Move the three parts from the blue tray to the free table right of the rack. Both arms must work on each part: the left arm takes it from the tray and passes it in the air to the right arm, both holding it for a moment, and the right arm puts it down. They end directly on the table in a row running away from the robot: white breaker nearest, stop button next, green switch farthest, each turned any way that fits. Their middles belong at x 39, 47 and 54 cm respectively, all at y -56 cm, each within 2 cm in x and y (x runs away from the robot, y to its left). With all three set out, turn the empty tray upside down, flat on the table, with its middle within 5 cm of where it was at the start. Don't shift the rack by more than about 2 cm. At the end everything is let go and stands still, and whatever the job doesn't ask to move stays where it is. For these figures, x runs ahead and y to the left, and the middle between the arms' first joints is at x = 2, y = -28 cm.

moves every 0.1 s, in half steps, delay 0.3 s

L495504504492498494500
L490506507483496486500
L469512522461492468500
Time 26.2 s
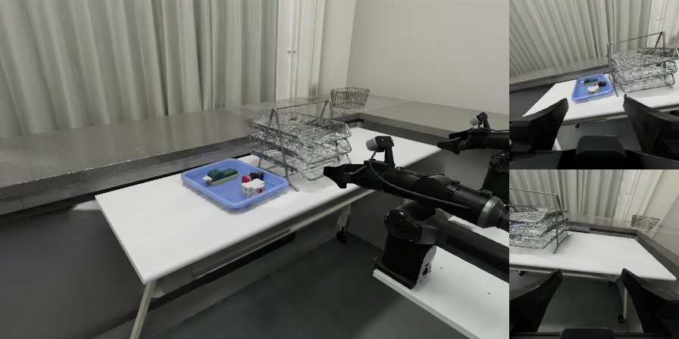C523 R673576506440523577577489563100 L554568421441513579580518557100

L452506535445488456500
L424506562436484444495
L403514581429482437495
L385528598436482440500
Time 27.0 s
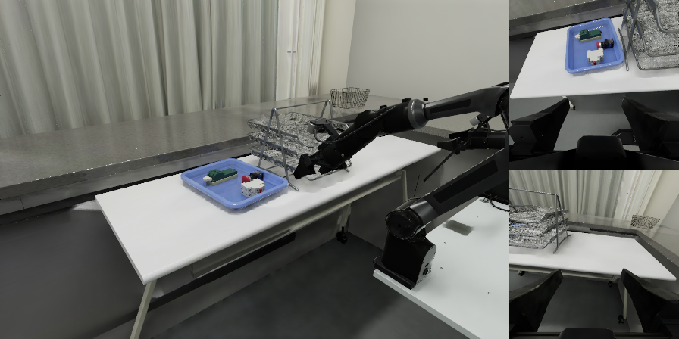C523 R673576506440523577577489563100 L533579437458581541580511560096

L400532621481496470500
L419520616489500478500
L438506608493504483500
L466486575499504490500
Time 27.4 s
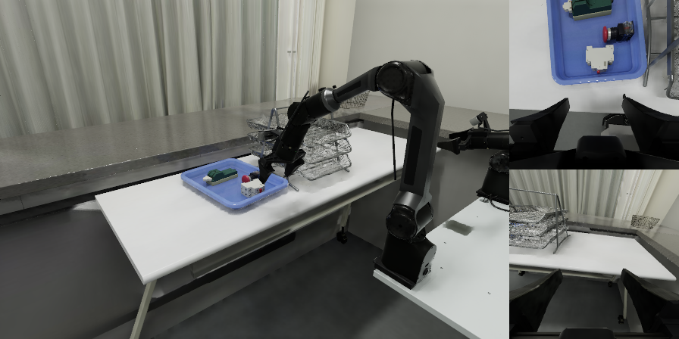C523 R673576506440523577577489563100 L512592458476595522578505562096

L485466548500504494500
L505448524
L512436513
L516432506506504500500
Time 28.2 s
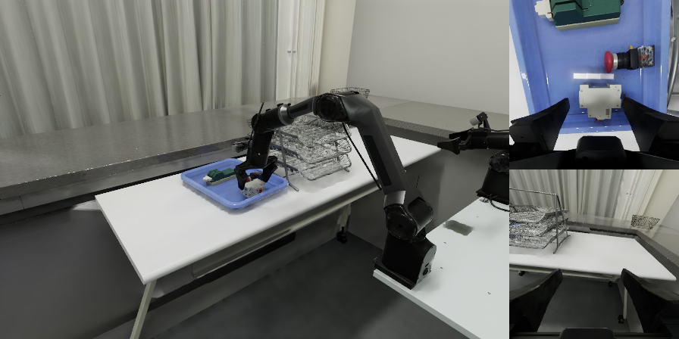C523 R673576506440523577577489563100 L501604473485597517579501562096

L509448503505502503500
L505468503
L502488499
hold
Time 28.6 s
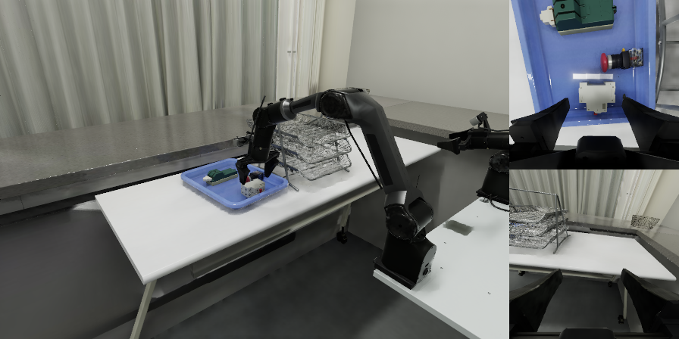C523 R673576506440523577577489563100 L503597473485597519579501561096

hold
hold
L497512503
L495522506
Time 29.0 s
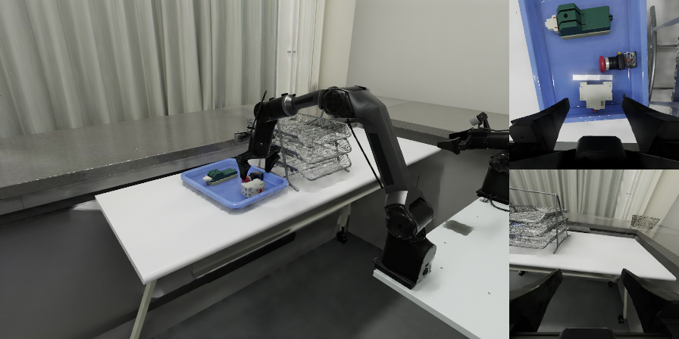C523 R673576506440523577577489563100 L503595473485597519579501561096

L489548514
L485572519502498499500
L483584522
L483580520
L487558514
L491538511
L494520508
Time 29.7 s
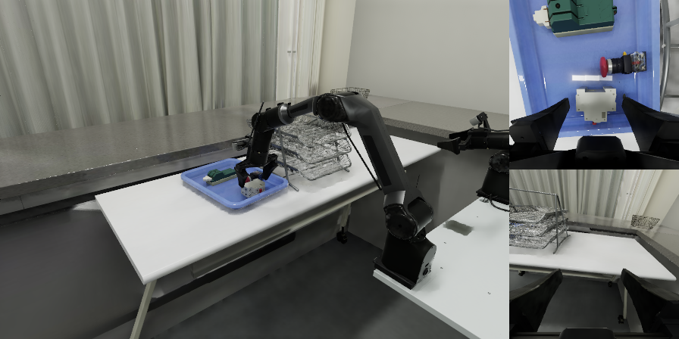C523 R673576506440523577577489563100 L501606476485597519579500561096

L494510508
L496506507503500503462
L497506505502500501462
L497506505502500501476
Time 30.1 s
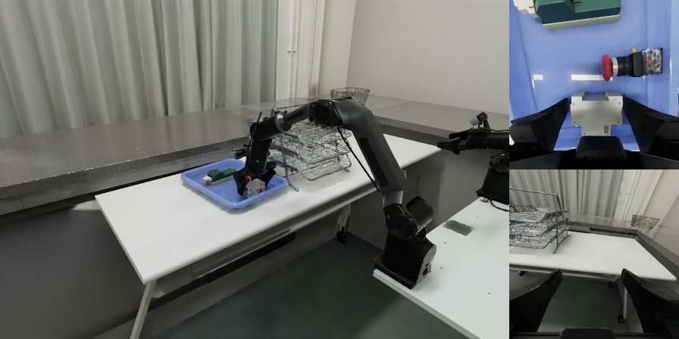C523 R673576506440523577577489563100 L500610476485597519579500562096

L499506502502500501484
L499506502502500501484
L499506502501500502484
R488490495493494498500 L500498500
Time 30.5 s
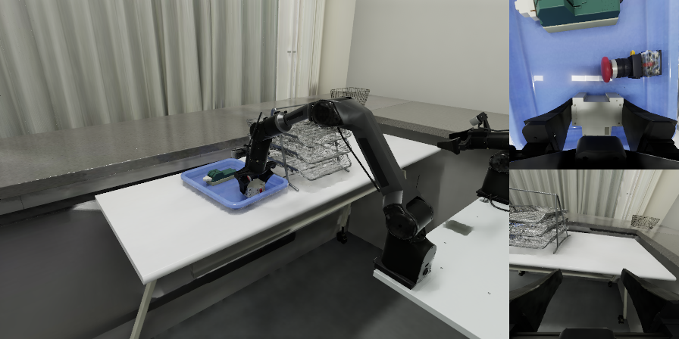C523 R673576506440523577577489563100 L500610477485597520579500561074

R474480491484486496500 L501490498
R437450485470474490500 L503460495
R405422482459464487500 L506430492
R371406486455462488500 L509398487508490498490
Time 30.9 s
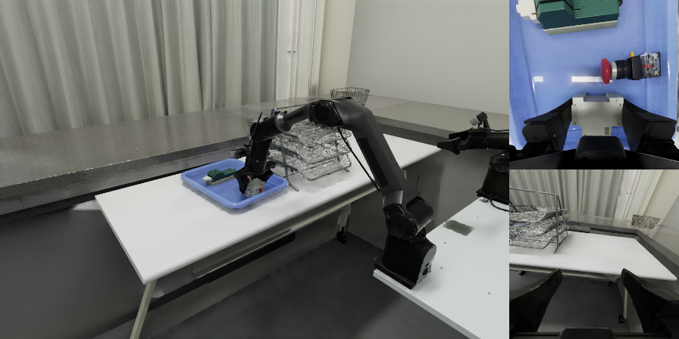C523 R672576505439526575575491565100 L500610477484597521579500561074

R351406490457464490500 L506368484516480497490
R342412494460470493500 L513340480532460495490
R338418496465476494500 L523330472544444487490
R336422496470482498500 L543324471555434480490
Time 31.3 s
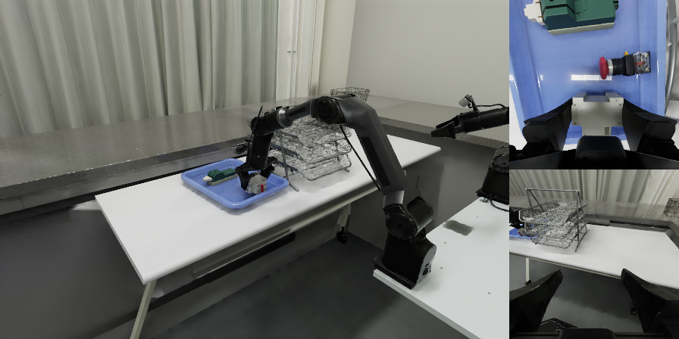C523 R654562502427545551559504581100 L502601477485597522578498563074

R336422494473484502500 L560324478561432474490
R336422496475488507460 L582330497565434466490
R338416496476490511460 L594336514570438461490
R339412493477492515472 L608352541569448451490
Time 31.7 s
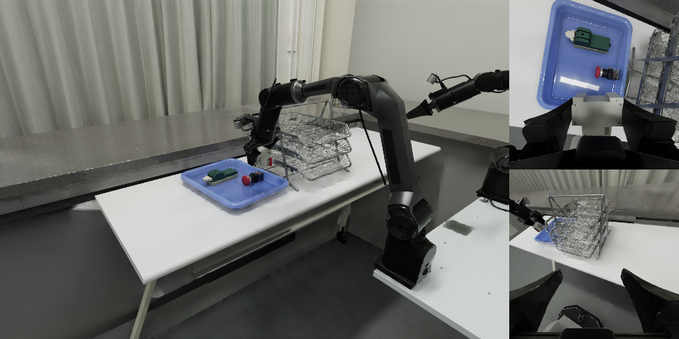C523 R626551502424556532549517586100 L508574472482590540552474581074

R341408491478492519491 L619366563567456443490
R349404488480494523500 L622388589560468434490
R355400489483494526500 L623406606554476430490
R386406488486496525500 L619430619542484429490
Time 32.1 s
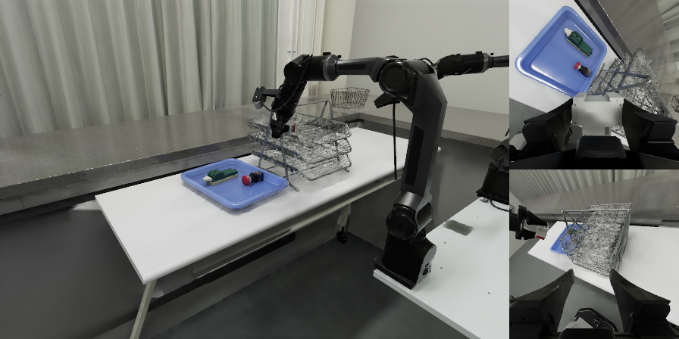C523 R597541503420556522544529585058 L525550476485576563516439577074

R416412485488496522500 L611442628534488432490
R461424487492498517500 L583462611525492445490
R492430486496498516500 L560478589519494457490
R511432488500498515500 L529480556514496475490
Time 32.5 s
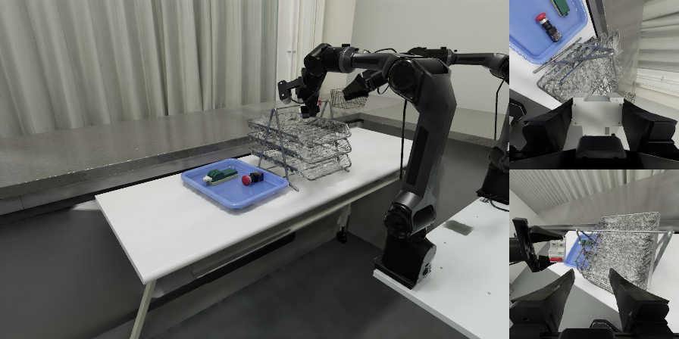C523 R573536503416552515540540583058 L546540493503564577483424563074

R517432489502498514500 L510476533511496486490
R517430489502498514500 L499472519510496493490
R517430489504498513500 L498470515511496495490
R518432491504498513500 L498472513511496495490
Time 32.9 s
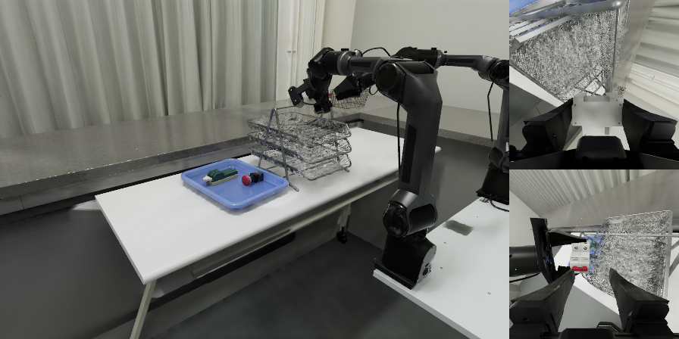C523 R570536502416552513539543581058 L553541502511560579471426561074

R518440491503498512500 L498472513511496495490
R514454492503500510500 L497476511509496495490
R507476496 L498486509505498496490
R502494499 L499494504
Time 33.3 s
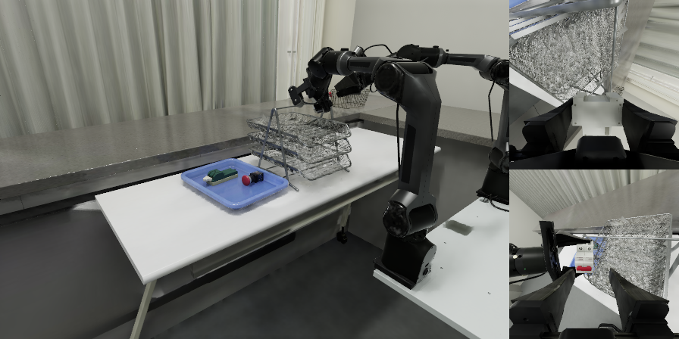C523 R571530502414548513537544582058 L553540503511558580469425559074

hold
hold
hold
hold
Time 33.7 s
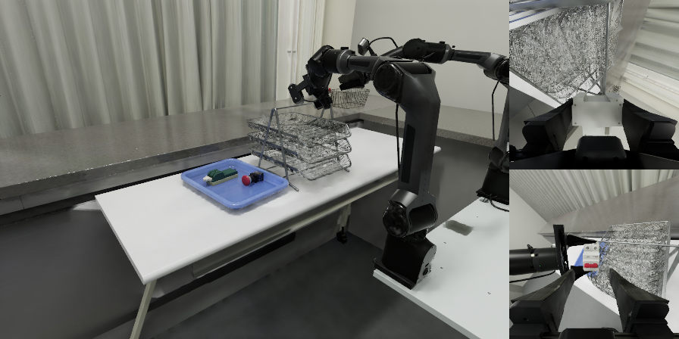C523 R572527501412546513536544582058 L553538505511556582468424557074

R488508501
R477512499
R450522500498502501500
R428534504
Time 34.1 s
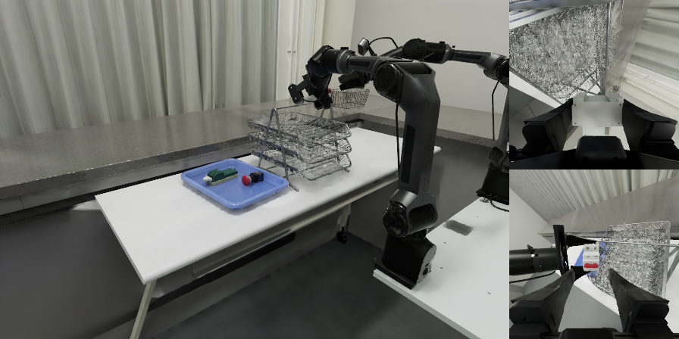C523 R572527501412546514536544582058 L553538505511556582468424557074

R426536509
R434534511
R457518509
R474502505
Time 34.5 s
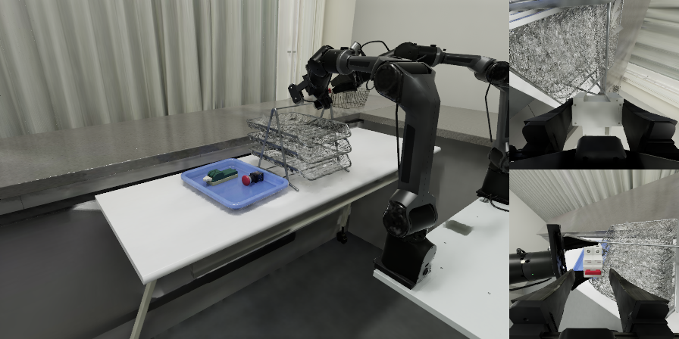C523 R563532501413547514537546581058 L553538505511556582468424557074

R490490503
R497484503
R499484502502502506462
R499486502503502503462
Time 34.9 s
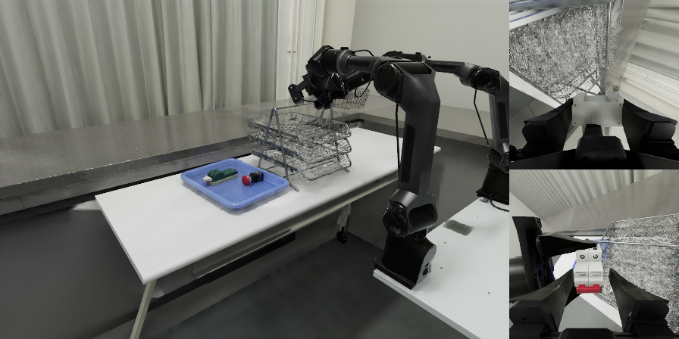C523 R557536502414549513538545581058 L553538505511556582468424557074

R498486501501502504476
R501488502501500504483
R501492502501500502483
R501492502501500502483
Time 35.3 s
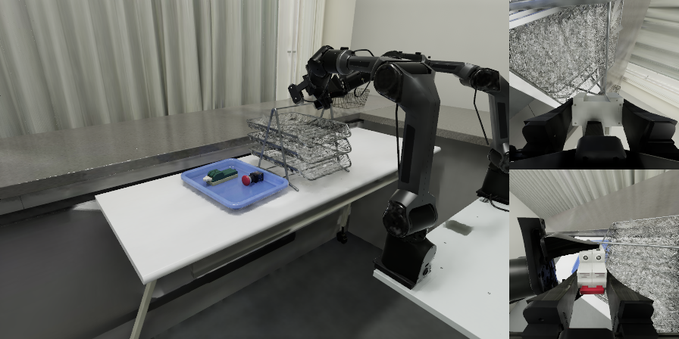C523 R557536502413548514538545581037 L553538505511556582468424557074

R501492502
R501494502
R501494502
R501494502
R501494502
R501494502
R501494502
R501496502
R501496502
R501496502
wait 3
L500502500500500500525
L500502500500500500525
L500502500500500500519
hold
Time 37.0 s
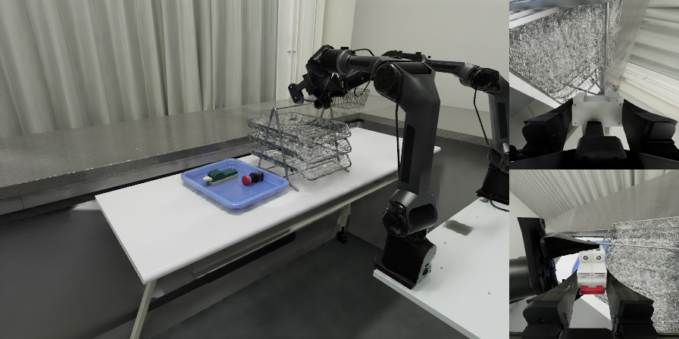C523 R557535502413548514538545581037 L553537505511556582468424556079

R498500494
R498500494
R499500496
R499502496 L499496490
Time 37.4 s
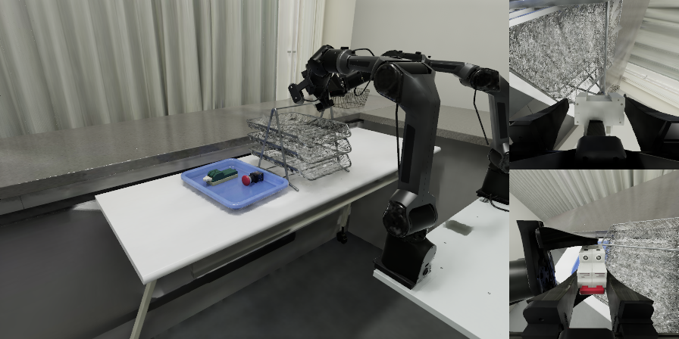C523 R557535502413547514538545581037 L553537505511556582467424556098

R499500496 L497490482
L488484451496498501500
R501502498 L478480425494494502500
R523502514509500495490 L457512402484484503460
R544500529517500489490 L437544393476474503460
R589504553531498478490 L419590395465464502460
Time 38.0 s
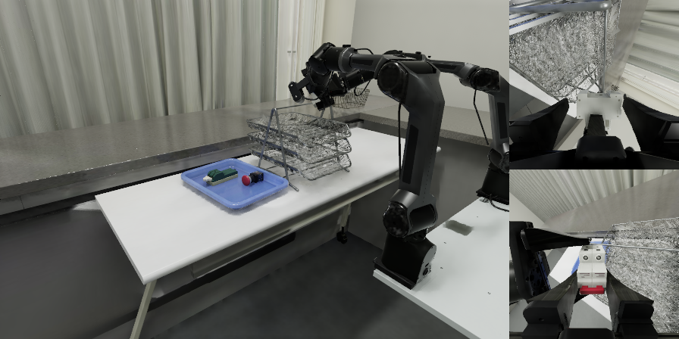C523 R557535502413547514538545581037 L552534499509556583466424555098

R624508580543496469490 L409618396457460502477
R651524593550494456490 L405638405452460500490
R659540595550492450490 L404646414452462500500
R661566586545488441490 L405654424450466500500
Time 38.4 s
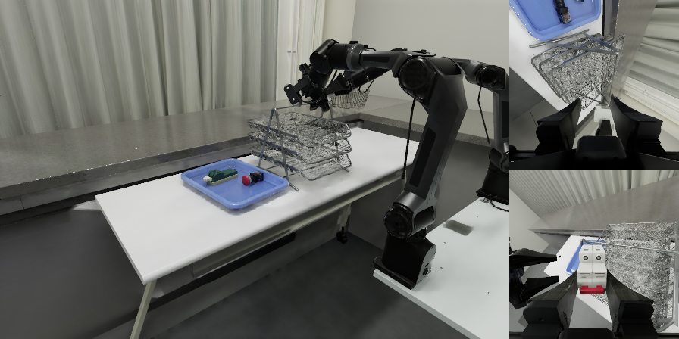C523 R567534508416552519539532586037 L541542481495567574458431559045

R659584580541486436490 L407664432448468499500
R655604573533482430490 L411674439444474496500
R654620569526480426490 L414680442444478496500
R648636563515476423490 L431656451451484496500
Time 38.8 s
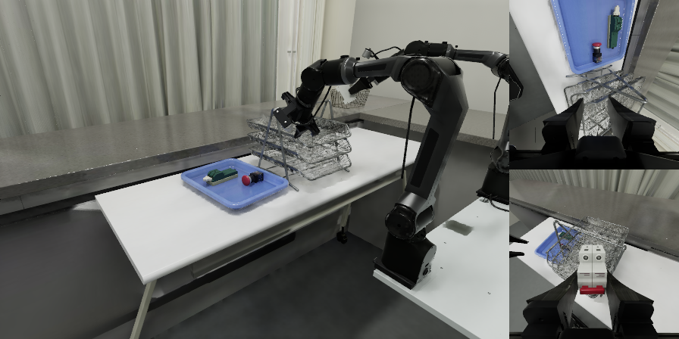C523 R593537523429564530537498593037 L527563468482582554445446564043

R644648556505472419490 L448632459460490497500
R636662545495468418490 L468586470470496498500
R634672536484464417490 L481552477479498500500
R628690525469460417490 L490530480485500500500
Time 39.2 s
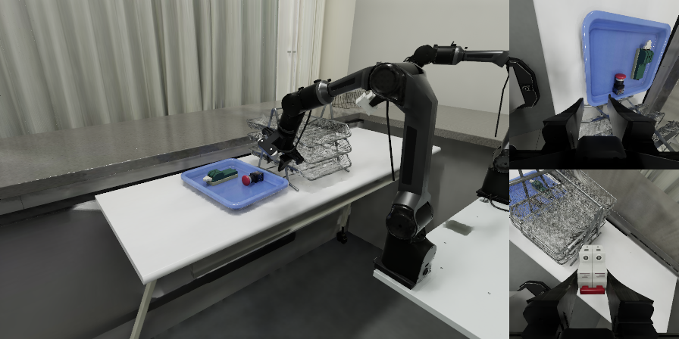C523 R616551534450580534520473594037 L516587461479593531436463568043

R627700513459460416490 L493520483488502501500
R612682498454464428490 L494518485488502501500
R601660483450468438490 L495518483487502500500
R579612472457478454490 L495518483487502500500
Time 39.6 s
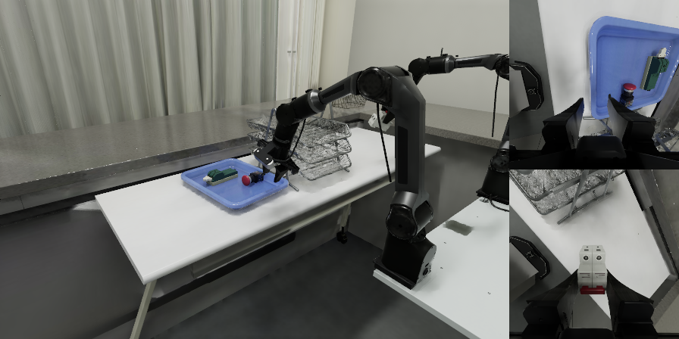C523 R633573543476594524491474596037 L514591460479594528435466568043

R563578465465488466490 L495518483487504500500
R549550462472494475490 L498514486489504499500
R543538462474498476490 L499508490494502500500
R543538460475500478490 L500504494
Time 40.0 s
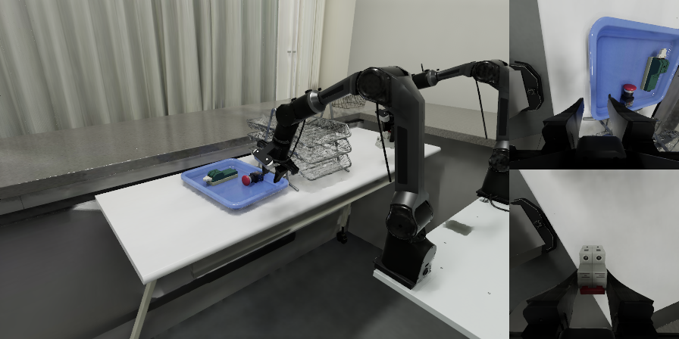C523 R641589545491599510474488596037 L514592460479594526435467569043

R543536460475500478490
R543536460475500478490
R543536460475500478490
R539532463477500480490
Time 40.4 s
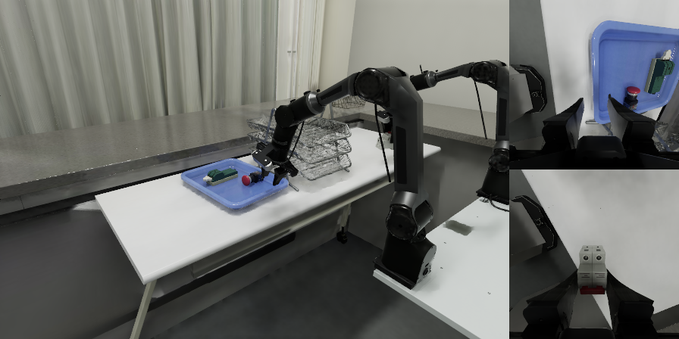C523 R641589545491599510474488596037 L513593459479595524436469570043

R534522467480500483490
R524512474486500487490
R516506483491500492490
R507502489494500495490
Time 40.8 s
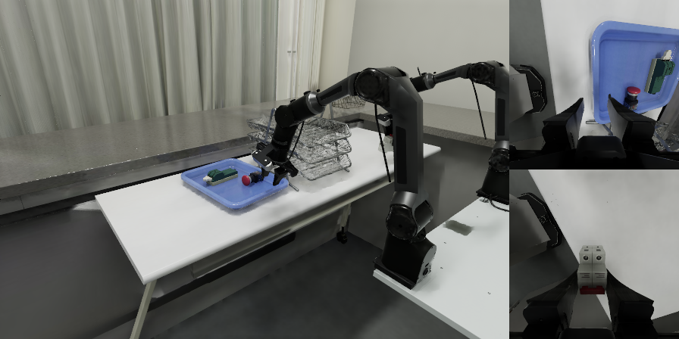C523 R644593543497600504474496596037 L513593459479595524436469570043

R504502493
R501500496
R499500498
hold
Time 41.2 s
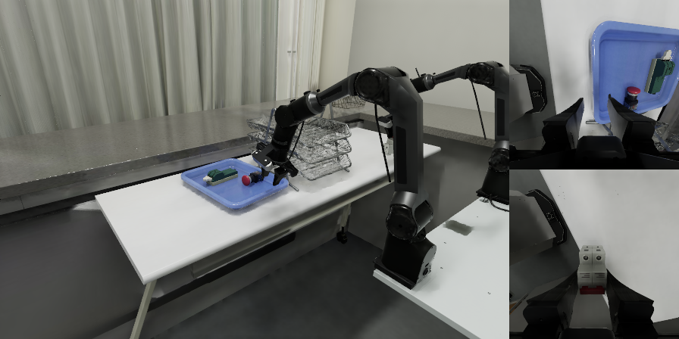C523 R646593541500600500473500596037 L513593459479595524436469570043

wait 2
R498508501 L499510502
R498516501 L495520506
R498532501 L489546512500498500500
R497548503 L483568520501496502500
R495552506 L480574523
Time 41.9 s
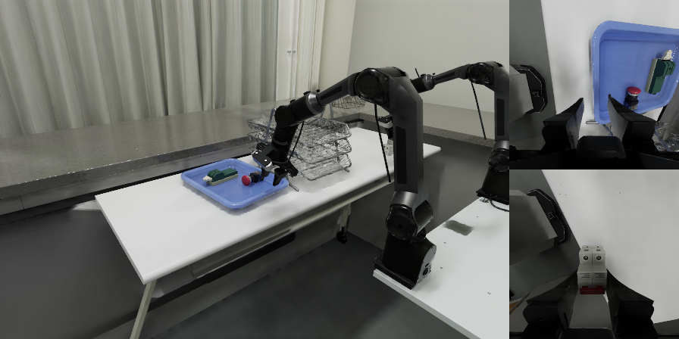C523 R646594540501600499473501596037 L514594459480595523436469570043

R495550506 L480572523501496504500
R495538506 L484552515
R495528504 L490534509
R493518506 L504514493
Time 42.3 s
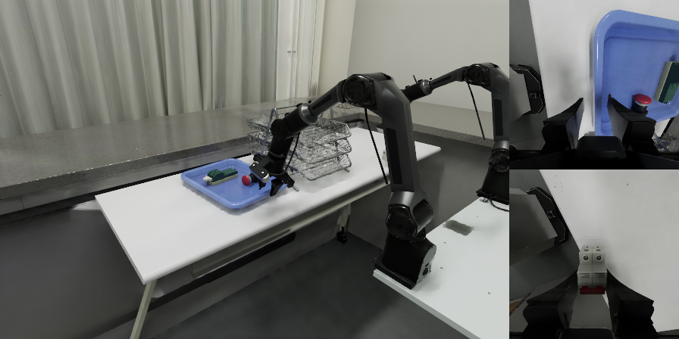C523 R647602540502600498474502596037 L511606460480596522434470569043

R495510506 L512504478
R495506504 L516498462
R495502504 L522494454
R495502504503500503514 L522496448
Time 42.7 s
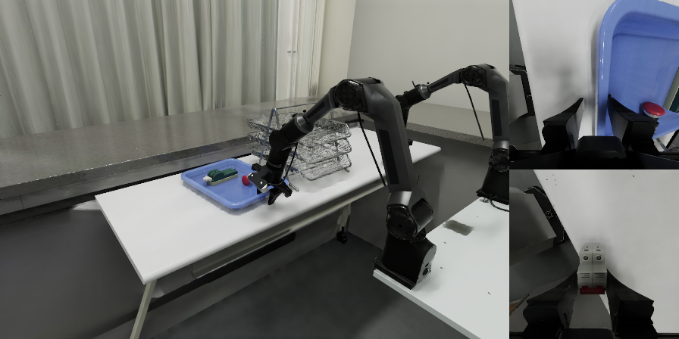C523 R647605540502600499474502596037 L511611460479595521434470568043

R495502504503498503511 L523498450
R495490504503500503508 L518496463
R498476501 L514496475
R499446498 L507472489
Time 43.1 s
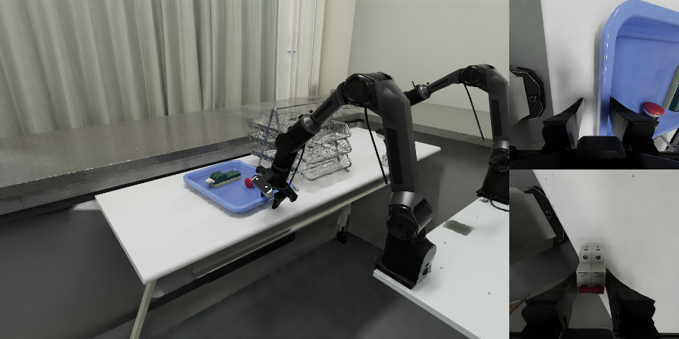C523 R646605541501600499474501596047 L514610452477595522435468569043

R499418498 L504450499
R499422498 L493428512502500499525
R501440498 L477412528504500501525
R503468495 L443414554509500502514
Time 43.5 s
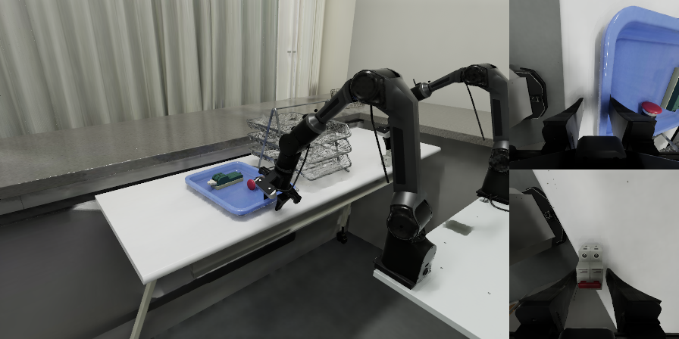C523 R646600541500600500473500596047 L515608449478595522434469569043

R503482497 L419424572511500501500
R501490498 L393448596514506498500
R500490500 L380468608513510494500
R500490500 L376484616517516495500
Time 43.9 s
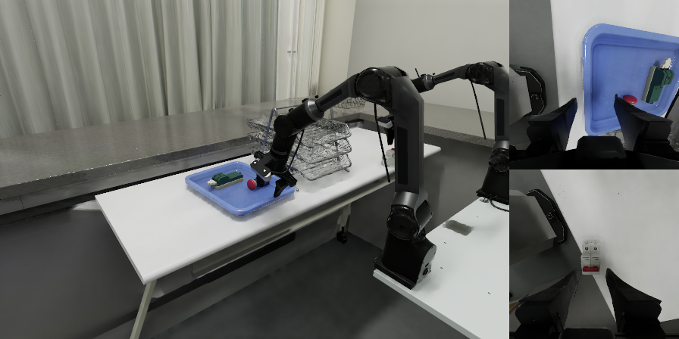C523 R646593541501600500473500596047 L507595456477594525434466567068

R500490500 L376490616520518498500
R500492500 L400484598521518502500
R500496500 L421474580521518506500
L458464550517514508500
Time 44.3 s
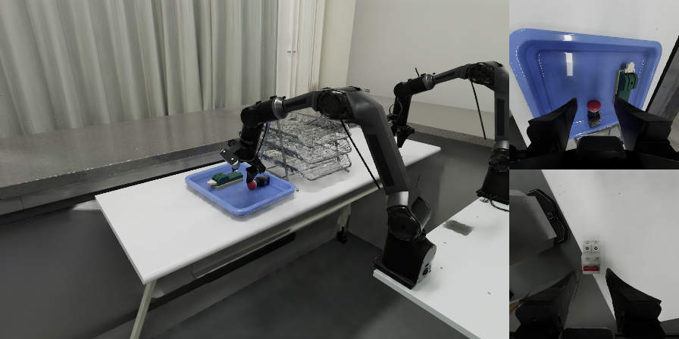C523 R646593541501600500473500596047 L486595474482593532437464569068

L480456531514508506500
L495452520512504505500
L499450517512502505500
L500450515510502505500
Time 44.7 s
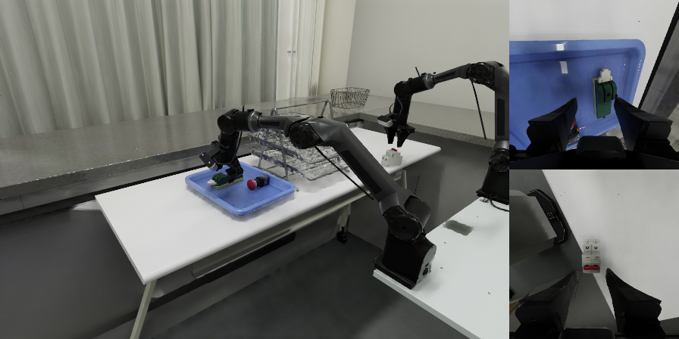C523 R646592541501600500473500596047 L476599482485591537441461571068

L500450515511502507500
L500450515511502507500
L500456513510502505500
L498464509508502506500
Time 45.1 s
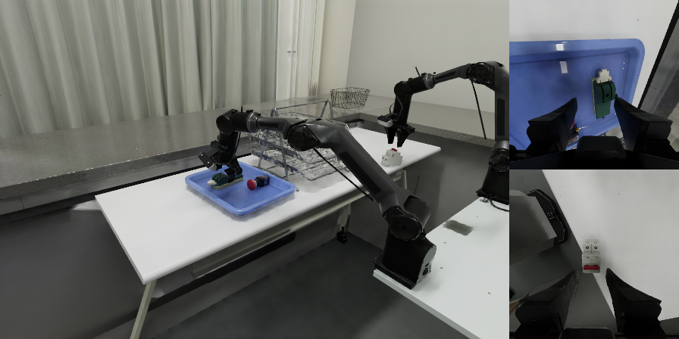C523 R646592541501600500473500596047 L476599482485591538441461571068

L498478507506502505500
L497488505
L499498502
hold
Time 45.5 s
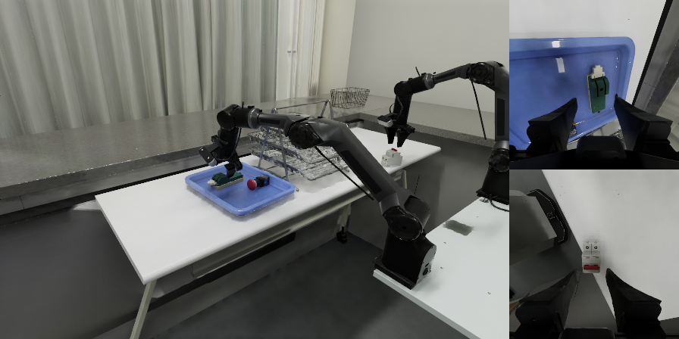C523 R646592541501600500473500596047 L476593483483589541443457570068

hold
hold
hold
hold
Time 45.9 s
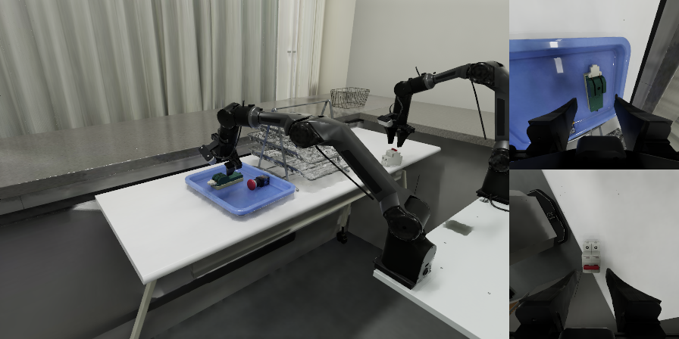C523 R646592541501600500473500596047 L475593484483589542444456570068

L497512503
L494520508499498498500
L487544520499496498500
L481566528499494498500
L479576529499492498500
L484572532499494498500
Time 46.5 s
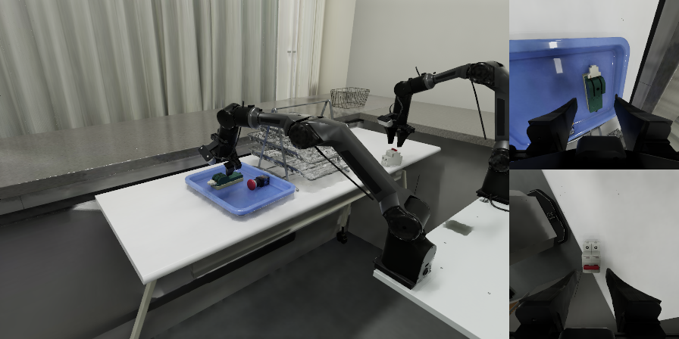C523 R646592541501600500473500596047 L474594485482589543444455570068

L488550524500496500492
L492532517500496500492
L498518507498498499495
L501512504
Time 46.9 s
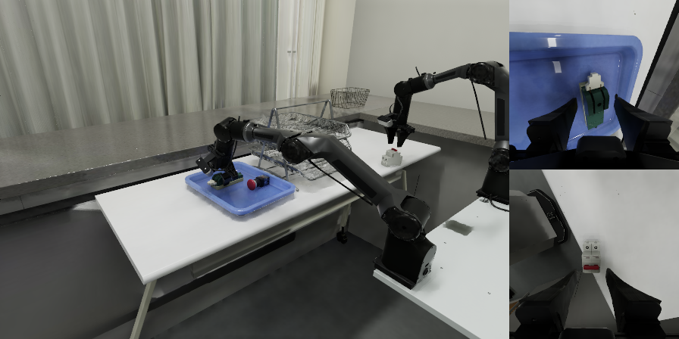C523 R646592541501600500473500596047 L471606489482589543441455567065

L504508501
L504508501
L504506501498500501467
L504506501498500501467
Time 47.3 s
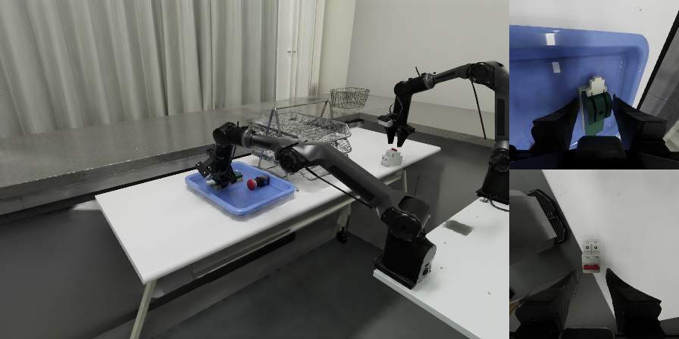C523 R646592541501600500473500596047 L470608490481588543440455567060

L505506503498500501475
L505510503498500499477
L505510503498500499477
L505510503498500499477
